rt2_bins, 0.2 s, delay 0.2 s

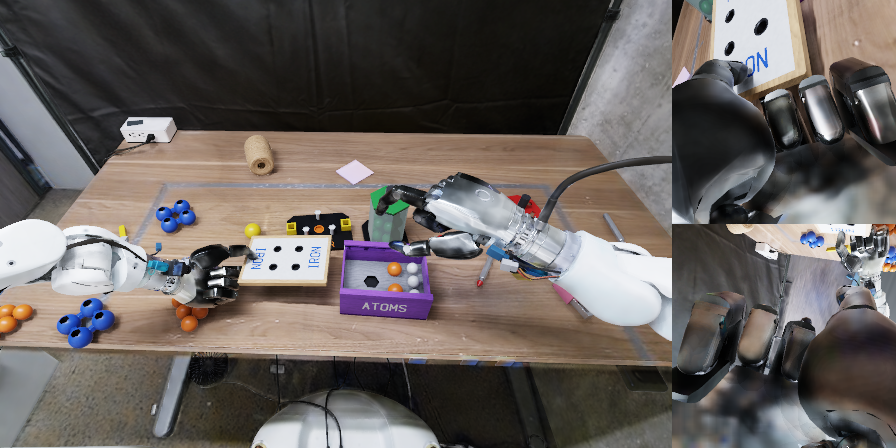R 379 -49 251, 23 77 -60, -62 -37 -70, 39, tips -24 -136 242, -22 -187 243, -3 -138 146, 20 -138 142, 36 -148 131. L 457 191 75, 34 -94 -3, -4 2 -100, 8, tips -25 158 224, -27 174 225, -6 148 137, 11 154 131, 27 162 117. Camera 30 23 631, 68 1 -73, 1 -100 -1

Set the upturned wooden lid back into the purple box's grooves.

0 131 116 117 121 140 116 141 128 128 128 128 128 128 128 128 128 128 128 128 128 128 128 127 128 128 128 128 128 255 128 128 128 128 128 128 128 128 128 128 128 128 128 128 128
